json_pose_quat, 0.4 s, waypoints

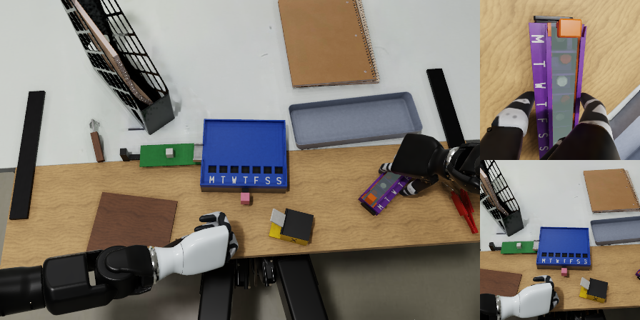R 484 -268 13, 12 13 -99, 70 70 17, 50, tips 10 35 210, 15 98 204, -3 54 137, -25 64 135, -47 75 135. L 361 89 47, 51 -28 -81, -15 -96 24, 41, tips 6 44 187, 16 137 185, 25 88 133, 47 95 126, 69 106 120. Camera 119 51 891, 42 0 -91, -1 -100 0
{"right": {"position": [0.484, -0.268, 0.013], "rotation": [0.030, 0.380, 0.921, 0.081], "gripper": 0.050, "thumb": [0.010, 0.035, 0.210], "index": [0.015, 0.098, 0.204], "middle": [-0.003, 0.054, 0.137], "ring": [-0.025, 0.064, 0.135], "little": [-0.047, 0.075, 0.135]}, "left": {"position": [0.361, 0.089, 0.047], "rotation": [0.136, 0.951, -0.041, 0.276], "gripper": 0.041, "thumb": [0.006, 0.044, 0.187], "index": [0.016, 0.137, 0.185], "middle": [0.025, 0.088, 0.133], "ring": [0.047, 0.095, 0.126], "little": [0.069, 0.106, 0.120]}}

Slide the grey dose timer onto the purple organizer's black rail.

{"right": {"position": [0.481, -0.269, 0.012], "rotation": [0.027, 0.383, 0.920, 0.074], "gripper": 0.036, "thumb": [0.010, 0.034, 0.210], "index": [0.015, 0.099, 0.204]}, "left": {"position": [0.366, 0.088, 0.052], "rotation": [0.142, 0.972, 0.058, 0.176], "gripper": 0.027, "thumb": [0.006, 0.043, 0.187]}}
